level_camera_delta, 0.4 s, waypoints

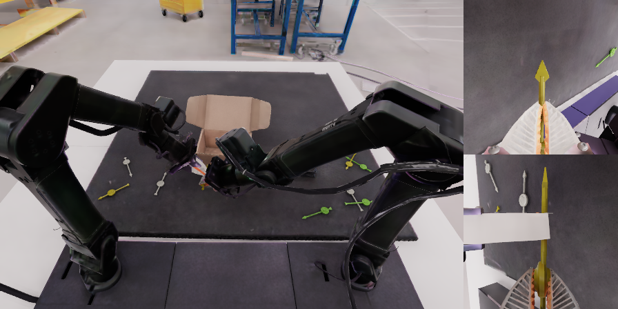R -69 519 431, -68 65 34, 68 73 -6, 9. L -77 519 471, 69 72 -3, 72 -69 0, 2. Camera 629, 0 69 72, 100 0 0

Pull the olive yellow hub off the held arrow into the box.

R509496436501497500491 L499500500501500500498
